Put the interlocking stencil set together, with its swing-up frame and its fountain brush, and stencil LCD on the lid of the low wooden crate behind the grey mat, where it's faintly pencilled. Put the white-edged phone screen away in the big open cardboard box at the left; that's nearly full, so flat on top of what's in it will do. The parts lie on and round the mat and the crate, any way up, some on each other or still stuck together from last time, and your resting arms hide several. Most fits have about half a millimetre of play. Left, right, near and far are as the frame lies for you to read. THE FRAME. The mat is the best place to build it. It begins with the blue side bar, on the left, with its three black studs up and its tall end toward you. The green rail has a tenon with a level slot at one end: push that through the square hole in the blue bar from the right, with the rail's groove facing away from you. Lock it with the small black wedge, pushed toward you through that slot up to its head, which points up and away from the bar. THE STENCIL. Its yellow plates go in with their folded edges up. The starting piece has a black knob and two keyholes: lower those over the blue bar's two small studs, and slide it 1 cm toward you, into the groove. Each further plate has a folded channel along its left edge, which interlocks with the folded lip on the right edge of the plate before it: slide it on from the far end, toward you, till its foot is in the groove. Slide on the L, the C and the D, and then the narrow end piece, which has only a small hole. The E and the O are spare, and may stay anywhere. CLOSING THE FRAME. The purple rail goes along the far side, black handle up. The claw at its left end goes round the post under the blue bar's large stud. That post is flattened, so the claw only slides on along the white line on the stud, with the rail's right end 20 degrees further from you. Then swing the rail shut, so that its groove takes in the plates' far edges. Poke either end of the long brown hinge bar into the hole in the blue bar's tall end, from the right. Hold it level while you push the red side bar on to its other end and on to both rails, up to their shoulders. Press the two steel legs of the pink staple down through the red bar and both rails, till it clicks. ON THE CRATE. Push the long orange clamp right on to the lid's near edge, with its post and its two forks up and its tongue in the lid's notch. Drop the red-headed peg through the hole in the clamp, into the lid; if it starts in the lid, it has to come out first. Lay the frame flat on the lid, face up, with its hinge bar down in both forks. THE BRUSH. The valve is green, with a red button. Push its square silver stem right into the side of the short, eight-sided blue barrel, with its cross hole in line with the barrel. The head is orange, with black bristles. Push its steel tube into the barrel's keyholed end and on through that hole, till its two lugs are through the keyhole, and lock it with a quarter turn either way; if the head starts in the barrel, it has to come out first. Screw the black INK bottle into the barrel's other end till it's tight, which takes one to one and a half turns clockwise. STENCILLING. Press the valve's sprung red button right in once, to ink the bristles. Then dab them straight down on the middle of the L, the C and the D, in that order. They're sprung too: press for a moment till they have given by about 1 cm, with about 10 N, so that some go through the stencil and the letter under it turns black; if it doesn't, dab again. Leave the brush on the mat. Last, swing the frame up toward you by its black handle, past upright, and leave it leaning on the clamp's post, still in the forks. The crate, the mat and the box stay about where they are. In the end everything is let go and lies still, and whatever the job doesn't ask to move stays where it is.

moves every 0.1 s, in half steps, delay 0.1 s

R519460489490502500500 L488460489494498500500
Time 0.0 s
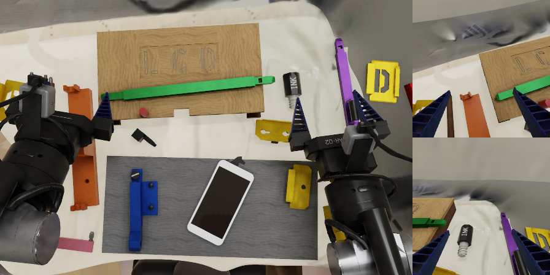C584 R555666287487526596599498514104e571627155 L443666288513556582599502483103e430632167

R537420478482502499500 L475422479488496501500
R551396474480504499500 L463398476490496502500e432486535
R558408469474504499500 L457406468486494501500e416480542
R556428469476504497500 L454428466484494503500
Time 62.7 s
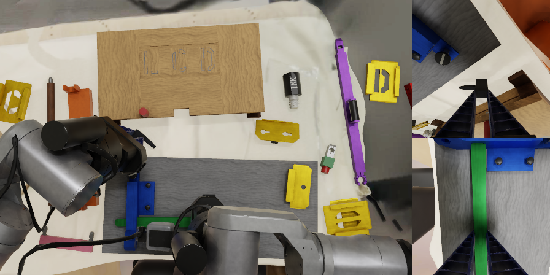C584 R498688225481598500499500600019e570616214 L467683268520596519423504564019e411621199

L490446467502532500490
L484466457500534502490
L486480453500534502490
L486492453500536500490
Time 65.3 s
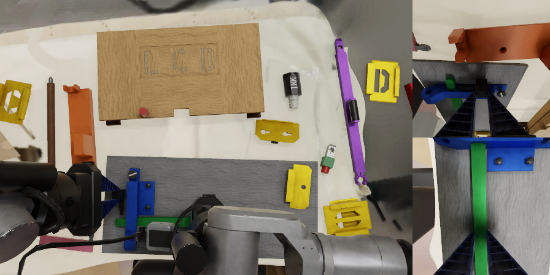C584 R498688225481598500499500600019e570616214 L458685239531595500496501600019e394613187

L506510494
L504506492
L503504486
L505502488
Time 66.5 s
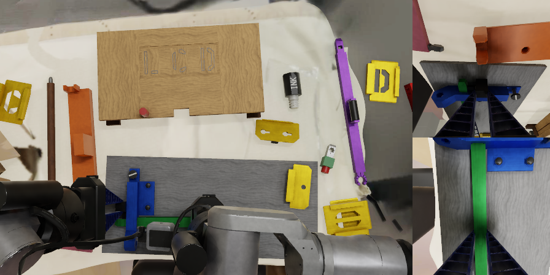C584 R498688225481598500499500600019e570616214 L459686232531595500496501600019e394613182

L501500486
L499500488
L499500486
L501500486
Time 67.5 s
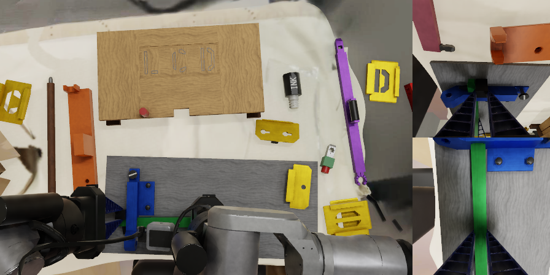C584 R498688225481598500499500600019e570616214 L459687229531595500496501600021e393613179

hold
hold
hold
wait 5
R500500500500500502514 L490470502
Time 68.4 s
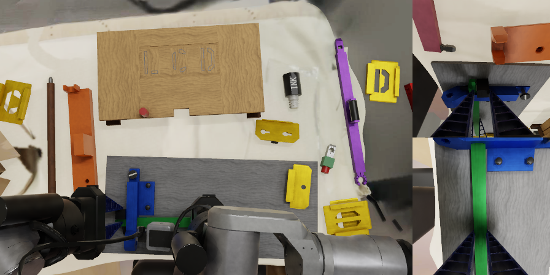C584 R498688225481598500499500600019e571616214 L460687228531595500497501600026e392612180

R500500500500500502512 L480442501502502500500
R500502498500500500507 L482450505
R506472500 L479468513506512504500
R514444501498502500500 L471472521512524509500
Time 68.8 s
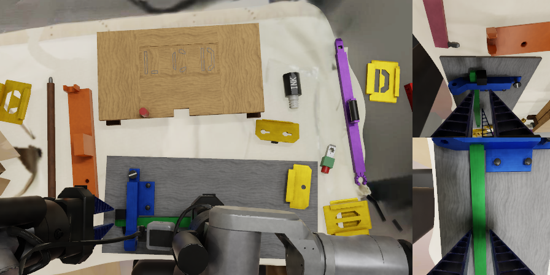C584 R498687225481598500500500600031e571615214 L456678229530595500500500600026e389608180

R510448506 L477478523512520507500
R517470519498516498540 L479482523510522506500
R529482531496532496540e515476519 L473480529514530509500
R532488540496538494540e517474521 L466480532516532511500
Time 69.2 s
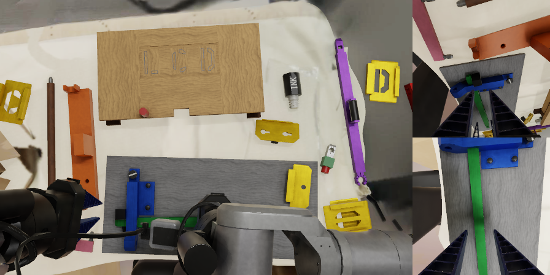C584 R501679227481598499508502600055e573613216 L451674233525597503518492598026e386604184

R530494541498536494539 L467480530513532513500
R530498537496536494527 L466478532511534513500
R532498538496538494510 L468478533511534513500
R532498536496538496500e513478513 L466480532511532513500e495484516
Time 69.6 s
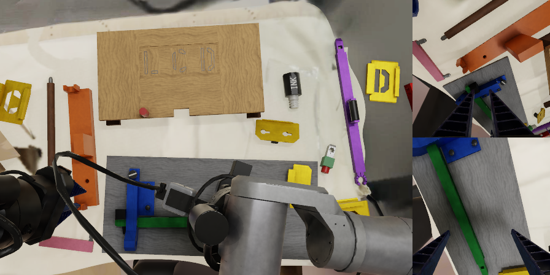C584 R507677235486599502535503594103e575609219 L444669239518598507544486589026e383598189

R532498536496538496500e517474517 L467480530511532513500e495486514
R532496542498536494500 L466478532511532513500
R528496537498538496500 L466478532509532514500
R532498538500538494500 L469480531509532514500
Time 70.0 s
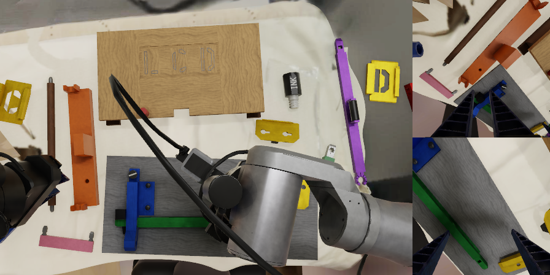C584 R513677242490599503559504581103e577606221 L437665245511599511566484574026e382594193

R532498536498538494500e511478513 L469480531509534514500
R532498538498538496500e511474515 L467480530507534514500
R534496542500538496500 L466478532507532514500
R530498537500538496500 L467480530505532516500
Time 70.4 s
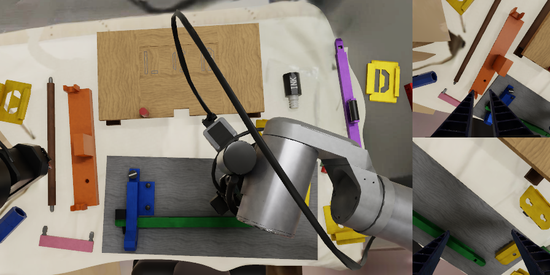C584 R519676250494600504579502561103e578603223 L430661251504599515584488553026e381589197

R530496537500538496500 L467480530505532516500
R532496538502538496500e507480512 L466478532505532516500
R532496538502538496500e507476514 L466478532505532516500
R532496540502536494500 L481488519504518510500
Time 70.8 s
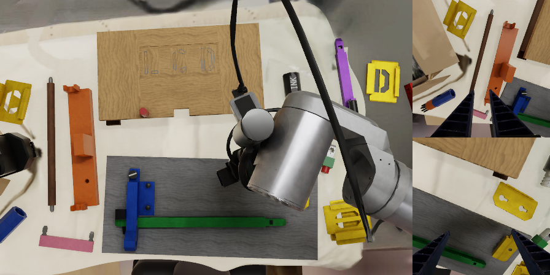C584 R525675257498600506593500536103e579601224 L424656257497598519595498530026e381585200

R530498537502536496500 L492498506
R528496535502534498500 L498500500
R525496529502530498500
R521498523502524496500
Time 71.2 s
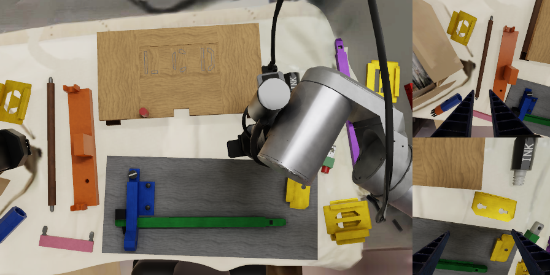C584 R531675264502600507599497512103e580599225 L422655259495598520597500525026e381584201

R513500515500512498500e504480510
R510498510500510500500e506478510
R515498515502514498500
R511500513502514498500
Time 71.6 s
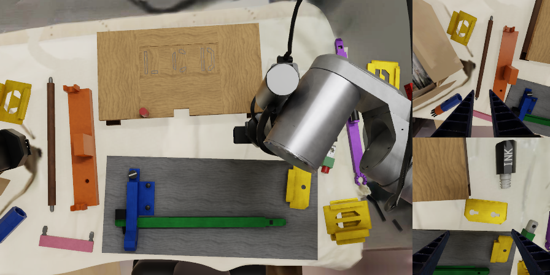C584 R534674267504600507600496500103e580596227 L422655259495598520597500525026e381583201

R509500512502512498500 Le498488502
R507498514502512500500 Le498488502
R509498514502512500500
R508498510502508500500e504486506
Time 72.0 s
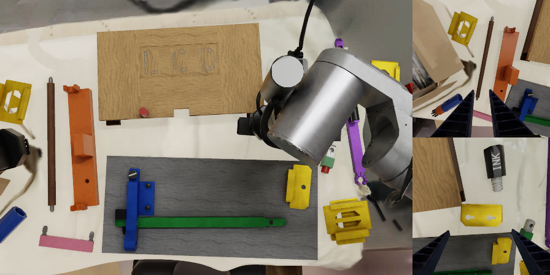C584 R536674269506600507600495492103e580596227 L421655259494598520597501525026e381582201

R504500504e504486506
R504500502
hold
hold
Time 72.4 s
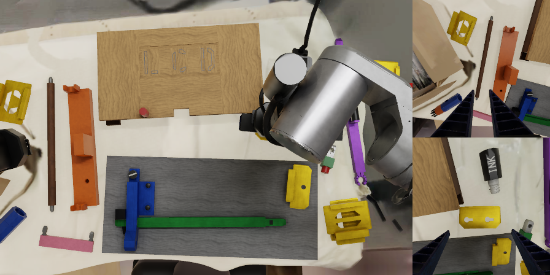C584 R536674270506600508599495490103e581595228 L422655259495598520597500525026e381583201

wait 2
R500520502
R500536504
R502536498498500498500
R502528500
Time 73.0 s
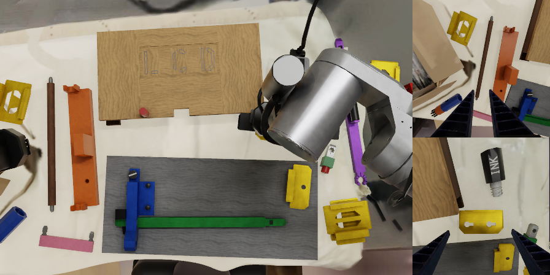C584 R536678271506599508599495490103e580596228 L422655259494598520597500525026e381582201

R502526500
R504524500
R502520498
R502516500
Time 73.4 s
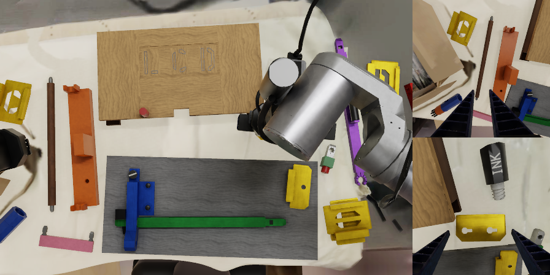C584 R536683271506599508599495489103e578598227 L422655259494598520597500525026e381582201

R502518500
R502512500
R500510498
R502512498
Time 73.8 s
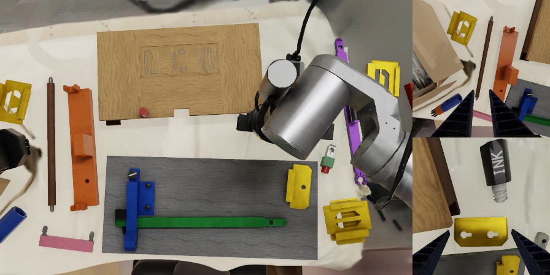C584 R536685271506599508599495489103e577598227 L422655259494598520597500525026e381582201

R502510498498500500460
R502506498498500500460
R500502500500500500460
R500502500500500500460
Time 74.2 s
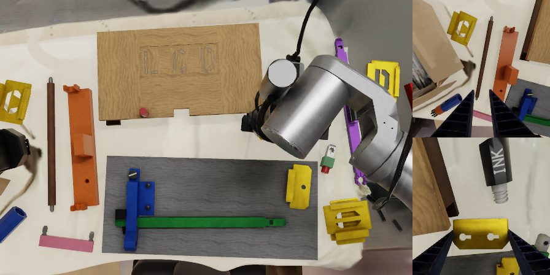C584 R537686271506600507599495489088e577599227 L422655259494598520597500525026e381582201

R500502500500500500460
R500500500500500500460
R500500500
R500502498
R500502500
R500500500
R498470498 L500500500502458490506
R498440498 L500500500505418482506
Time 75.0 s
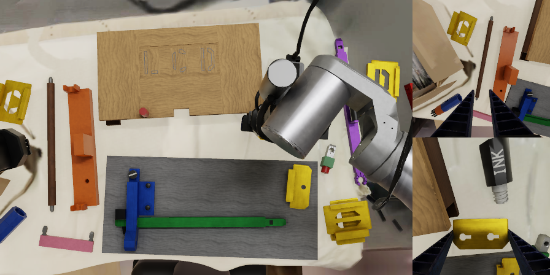C584 R537685270506600507599494489088e578598227 L422655259495598520592497538028e381583200

R498450506 L500502498503444488500
R484462497497510512490 L500502498503442488500
R471458487493520522490 L500502500505412482500
R467460488491524526490 L498502498505402480500
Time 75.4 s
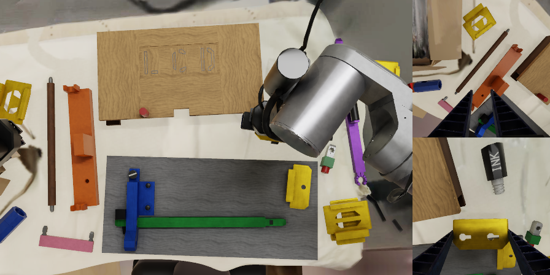C584 R534676270501600505599500484088e580596227 L422655259495598521564487576031e380585198

R465468486489522527490 L498502496505402480500
R467472486489524527490 L518494493503442472500
R467472486489524525490 L541488490506482466500
R465472486487522525490 L543484490508492466500
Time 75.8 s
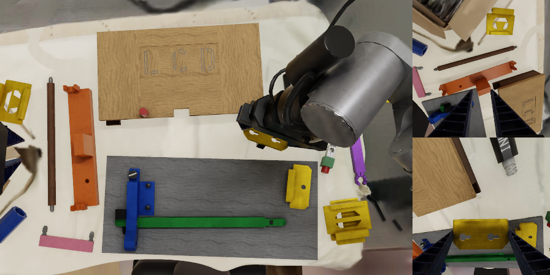C584 R527670267482598498593517467088e584596225 L425654259502598522512478597031e380590193

R465472486485522525490 L543484486508492466500
R467472488483524525490 L543482488506492466500
R467472488483522523490 L543484488504492466500
R467472488483522523490 L543484490504492464500
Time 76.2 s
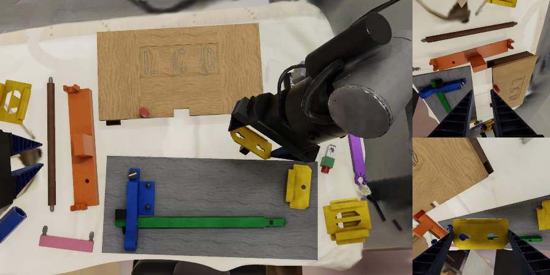C584 R518663263461592491580529448088e586598222 L436650256528592528499471596031e379592182

R465472486481522523490 L543484488504492464500
R467472486479520523490 L543484488502492466500
R465472486479520523490 L543484488502492466500
R465472486477520523490 L543482488500492464500
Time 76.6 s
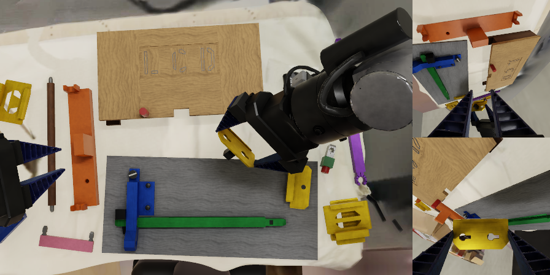C584 R511658260446583486568532434088e586601220 L445646254547582531488471595031e381597174

R465472484475518523490 L543484488500494464500
R465472486475518521490 L541484490500494464500
R465472486475516521490 L543484488498494464500
R465472486475516523490 L541484490496496464500
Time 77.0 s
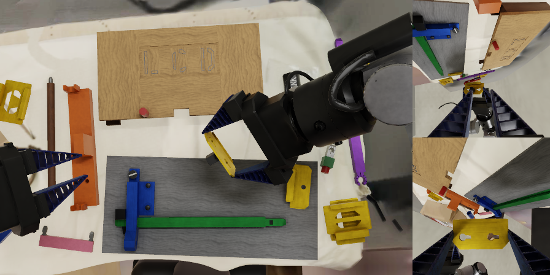C584 R503652257432570480553529421088e585604218 L455642252567567533477476594031e385604167

R467472486473516521490 L543484490496496464500
R467474486471514521490 L543486490496496466500
R465472486471512521490 L545486488496498464500
R482484493483506511490 L522494495497498480500e529528489
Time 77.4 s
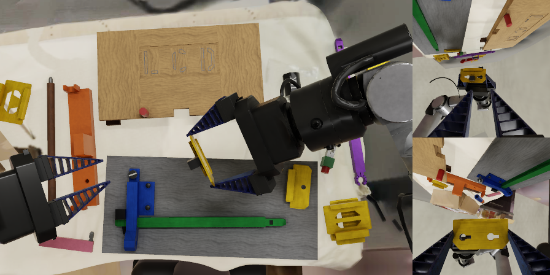C584 R496646254419554475540519411088e582608216 L465637250581548533470485594031e391611163

R484486493486504509490 L518496495497500484500
R478480491481506513490 L524490493497500478500
R479482489481506513490 L526492493495500478500
R490490496490504506490 L514498495497500488500
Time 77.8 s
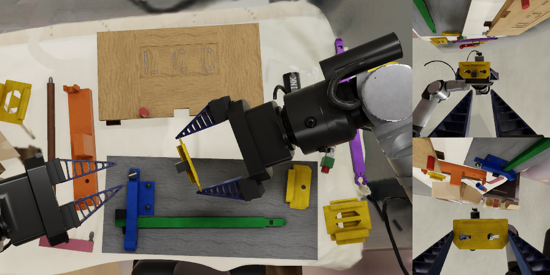C584 R491642252414543472535511407088e580611215 L470635249588535533468492594031e397616161

R492492498492502504490 L512498495498500490500
R488488495490502506490 L514496495499502488500
R488490495490504508490e488512493 L514498495496502490500
R490490496490504508490 L512498497496500490500
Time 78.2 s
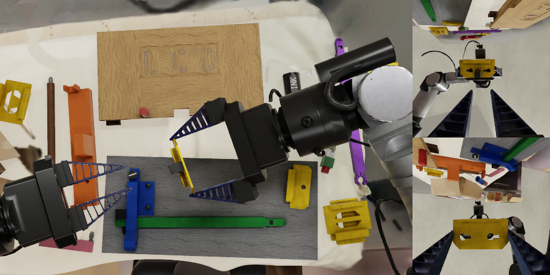C584 R489641251412538471533506406088e578612214 L473634248591528531468496595031e400618161

R492492496490502506490 L512496497498500490500
R492490496492502506490 L512496495498500490500
R492492496494502504490 L510498496498500492500
R496494498 L504502496
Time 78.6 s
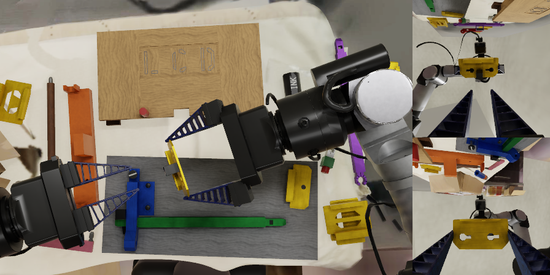C584 R487639250410532471531501405088e577614213 L476633248593522531468499595031e402620161

R498494500
hold
hold
hold
hold
